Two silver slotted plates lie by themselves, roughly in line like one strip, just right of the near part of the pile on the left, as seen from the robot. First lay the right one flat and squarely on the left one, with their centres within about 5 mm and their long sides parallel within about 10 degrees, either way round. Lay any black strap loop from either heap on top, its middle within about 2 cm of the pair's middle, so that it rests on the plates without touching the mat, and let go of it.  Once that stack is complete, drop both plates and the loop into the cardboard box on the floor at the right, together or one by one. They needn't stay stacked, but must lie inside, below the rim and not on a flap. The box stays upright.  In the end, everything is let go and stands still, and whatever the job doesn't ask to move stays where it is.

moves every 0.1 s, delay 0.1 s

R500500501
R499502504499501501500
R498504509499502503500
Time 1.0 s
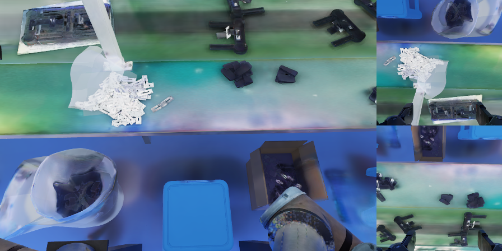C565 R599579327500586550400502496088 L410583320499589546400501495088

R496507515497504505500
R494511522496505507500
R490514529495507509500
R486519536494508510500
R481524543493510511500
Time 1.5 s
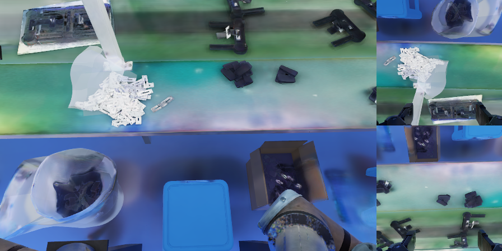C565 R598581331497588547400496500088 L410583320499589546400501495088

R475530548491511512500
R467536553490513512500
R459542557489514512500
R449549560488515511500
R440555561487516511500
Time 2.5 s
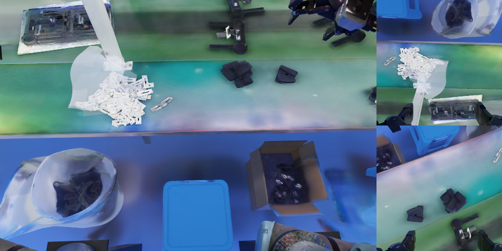C565 R568610363487595527408478533088 L410583320499589546400501495088

R415567528490515502500
R403577524489516501500
R421562517491513501500
R415567512491514500500
R411571505492514499500
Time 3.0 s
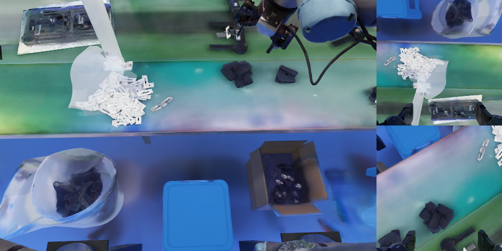C565 R543630371489598518415481549088 L410583320499589546400501495088

R402579499492515498500
R422564497494512498500
R420566492494512497500
R420567486495512497500
R417571481495512497500
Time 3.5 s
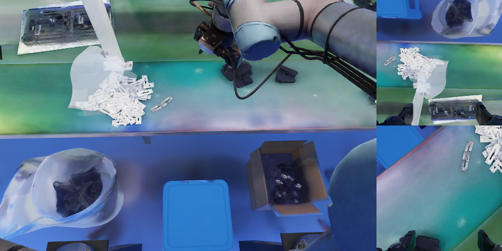C565 R518651371492599512422487561088 L410583320499589546400501495088

R417573476496512496500
R422570473496512496500
R431564472497511496500
R442555473498509497500
R454544477499507497500
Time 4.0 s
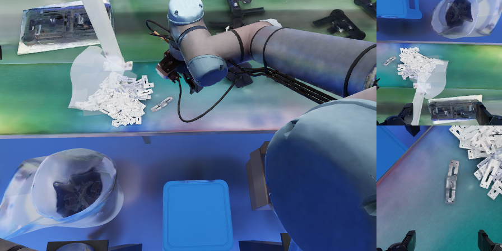C565 R495671363498600507430493571088 L410583320499589546400501495088

R467532483499505498500
R479520489500503499500
R487511494
R493506497
R496503499
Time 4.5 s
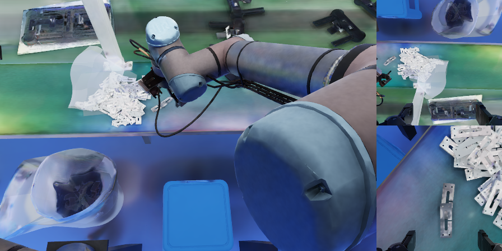C565 R486680358500600507433495574088 L410583320499589546400501495088

R498501500
hold
hold
hold
R500501500499500500460
R500502500498500500460
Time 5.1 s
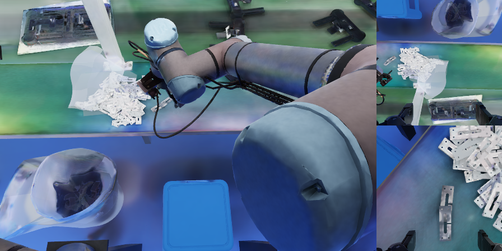C565 R485681358500600507433495574088 L410583320499589546400501495088

R500503500497499500460
R500504500496499500490
R501503500497499500460
R501503500497499500476
R501503500497499500491
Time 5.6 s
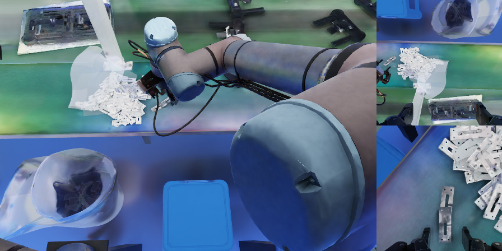C565 R485682358500600504433497574048 L410583320499589546400501495088

R501504500496499500491
R501504500496499500495
R501504500496499500500
R501503500
hold
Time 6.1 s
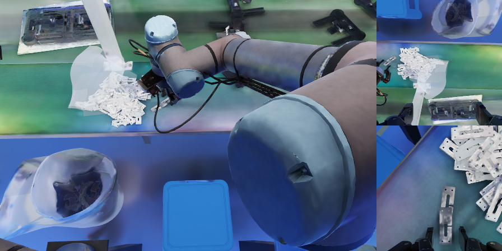C565 R485683358500600501432499573039 L410583320499589546400501495088

hold
hold
hold
hold
R500500500500500500462
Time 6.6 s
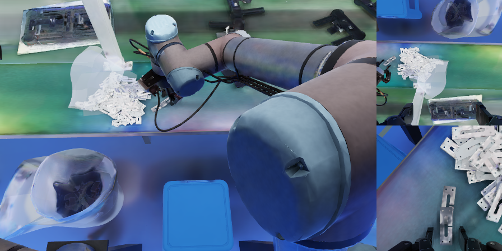C565 R485683358500600499432500573039 L410583320499589546400501495088

R500500500500500500462
R500500500501500500462
hold
R500500500501500500471
R500500499500500500484
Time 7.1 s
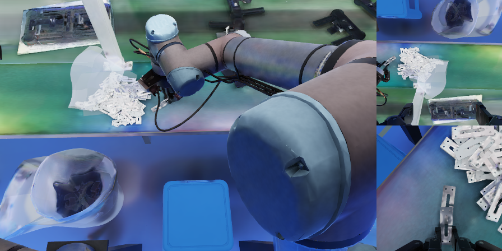C565 R485683358500600500432500573017 L410583320499589546400501495088

R500500499500500499484
R500499499500500499484
hold
hold
hold
hold
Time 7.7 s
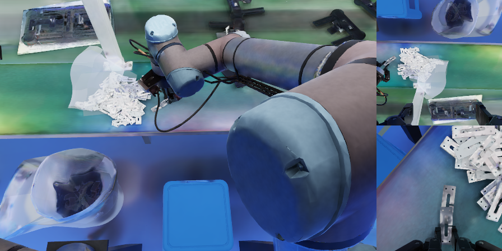C565 R485683358500600500432500573017 L410583320499589546400501495088

R500497499
R500495499
R499495500
R499495500
R499495501
R499496501
R499497501
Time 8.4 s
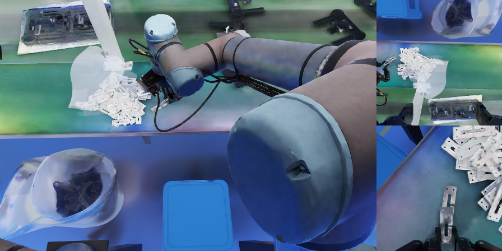C565 R485683357501600500432501573017 L410583320499589546400501495088

R499497501
R499498501
R499498501
hold
hold
hold
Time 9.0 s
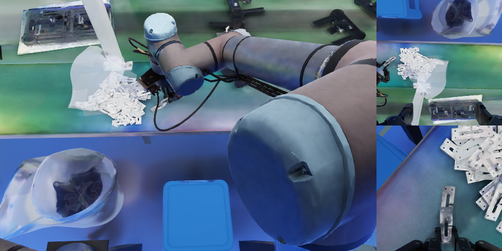C565 R485682358501600500432500573017 L410583320499589546400501495088

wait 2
R494501494500503500490
R482502484500509500490
R476503479500512500490
R479503481500510500490
R485503486500507500490
R492503491500504500490
R497503495
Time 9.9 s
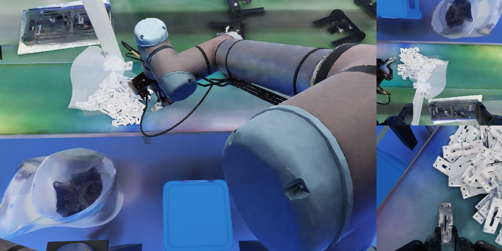C565 R479682353500600500439500579017 L410583320499589546400501495088

R499502497
R500502498
hold
hold
hold
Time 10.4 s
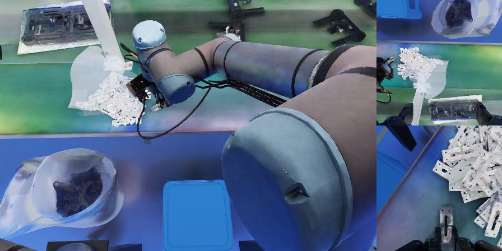C565 R479682352500600500440500580017 L410583320499589546400501495088

hold
R501500501499500500524
R501500501499500500524
R501500501499500500524
R500499501500500500524
R500496501500500500522
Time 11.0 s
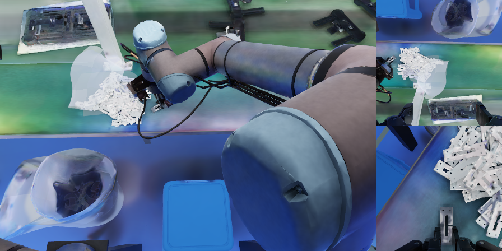C565 R479683352501600499440501580027 L410583320499589546400501495088

R499495501500500500505
R499490501
R499485501
R499486500
R499488500
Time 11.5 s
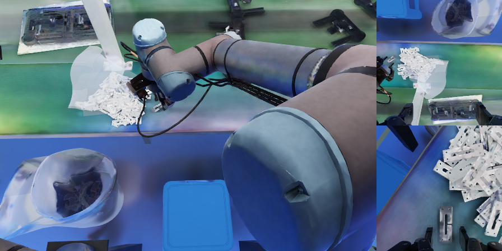C565 R479681352501600499440501580041 L410583320499589546400501495088

R500492500
R500495500
R500496500
R500497500
hold
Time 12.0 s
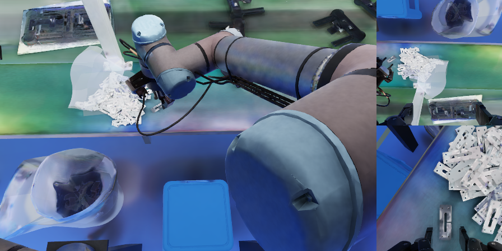C565 R479679352501600499440501580041 L410583320499589546400501495088

hold
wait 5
R514499511501500500500
R551495536504501498500
R604489566506501495500
R597488561506501495500
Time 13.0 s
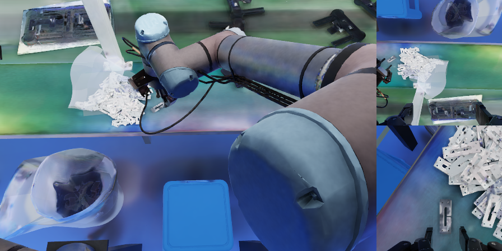C565 R483679355501600500440500580041 L410583320499589546400501495088

R639484574507502493500
R609487554505502494500
R640484557505502492500
R607487541504502493500
R623485539504502492500
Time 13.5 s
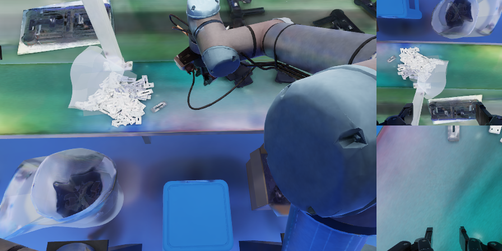C565 R518675375507600507441499581041 L410583320499589546400501495088

R608487529503502493500
R582490520502501495500
R554493512501501497500
R530496506
R515497503
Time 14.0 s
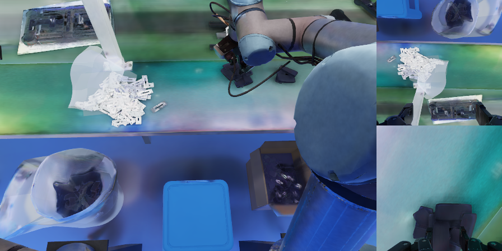C565 R546671384514599509443500582041 L410583320499589546400501495088

R507498502
R503499501
hold
hold
hold
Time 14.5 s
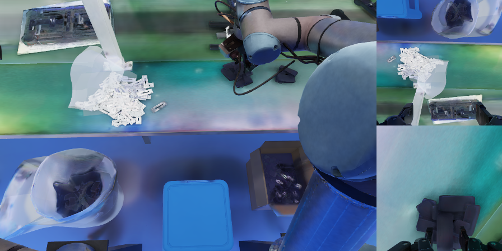C565 R549671385514599509443500582041 L410583320499589546400501495088

hold
R501507501
R505520503
R507527503
R506527502
R504520501
R502513500
R501508500
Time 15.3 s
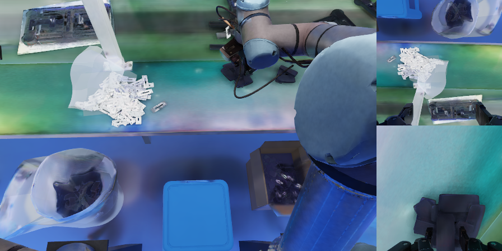C565 R550676386514599510443500582041 L410583320499589546400501495088

R501505499
R500504499
R500502499
hold
hold
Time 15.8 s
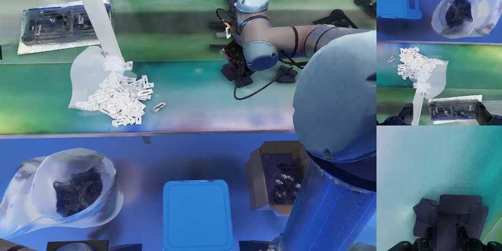C565 R551678385514599509443500582041 L410583320499589546400501495088

hold
hold
R500499500500500500460
R500499500500500500460
R500499500500500500460
hold
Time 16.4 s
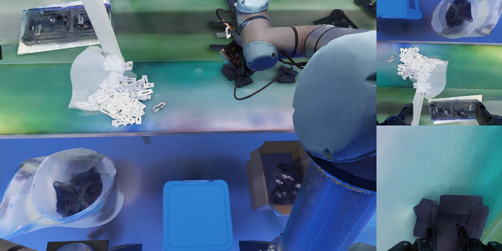C565 R551678385514599509443500582036 L410583320499589546400501495088

R500499501500500500469
R500499501500500500476
R500499501501500500476
R500499501501500500476
hold
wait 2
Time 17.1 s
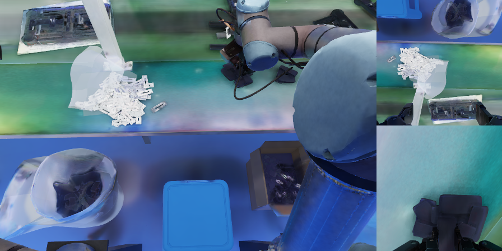C565 R551678386514599510443500582024 L410583320499589546400501495088

hold
R500495499
R500488500
R500483500
R500478500
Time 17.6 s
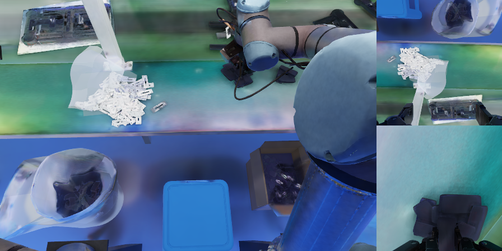C565 R551677385514599510443500582024 L410583320499589546400501495088

R500477501
R500483501
R500488501
R500493501
R500496501
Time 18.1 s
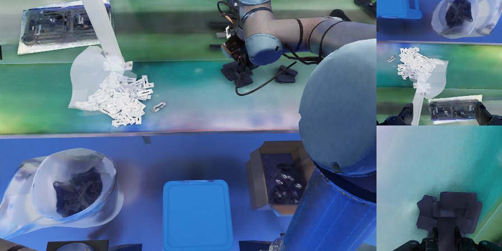C565 R551672385514599510443500582024 L410583320499589546400501495088

R500498501
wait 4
R497500499499498500490
R489501498499493500490
R476503495497486500490
R460506491496477500490
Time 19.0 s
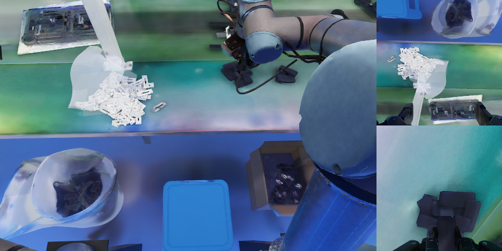C565 R550671385514599510441500581024 L410583320499589546400501495088

R444508486495469500490
R430511481494460500490
R418513475493453501490
R409514469492447501490
R402515463492443501490
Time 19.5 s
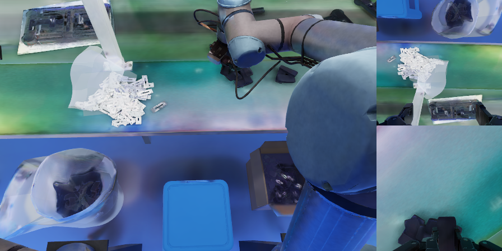C565 R533672381511599509418504557024 L410583320499589546400501495088

R399515457492440501490
R398515452492438502490
R401515448492438502490
R406515445493440502490
R413514445493444502490
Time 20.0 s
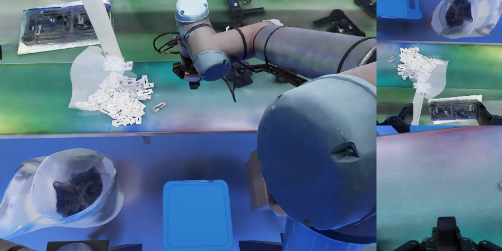C565 R504676369505600506400505498024 L410583320499589546400501495088

R422513447494449502490
R433511451495456502490
R446510459496464502490
R461508469497473501490
R475506479498483501490
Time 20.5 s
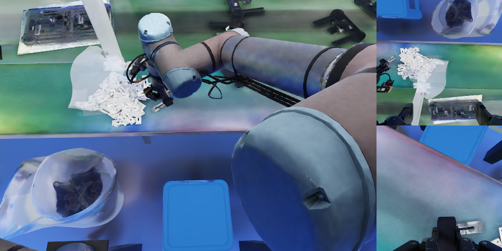C565 R482679354501600501414501450024 L410583320499589546400501495088

R486505487499490500490
R493504493499495500490
R496503496
R498503497
R499503498
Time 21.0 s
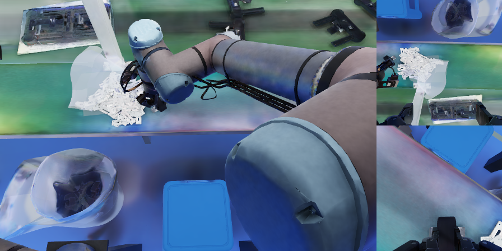C565 R477680350500600500420500440024 L410583320499589546400501495088

R499503498
R500502499
hold
hold
hold
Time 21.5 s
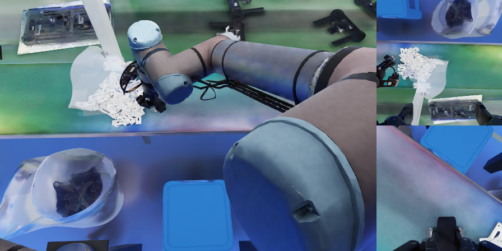C565 R477680349500600500420500440024 L410583320499589546400501495088

hold
R501502500
R501506500
R501508500
R501507500
R500505500
R500503500
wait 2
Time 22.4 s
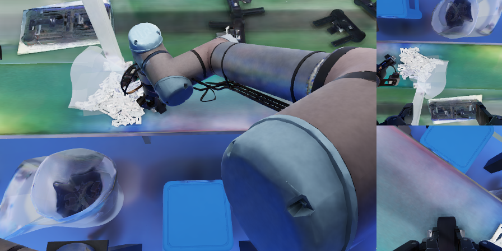C565 R477682349500600500420500440024 L410583320499589546400501495088

hold
R501500500500500500540
R501500500500500500540
R500499500500500500540
R500499500500500500540
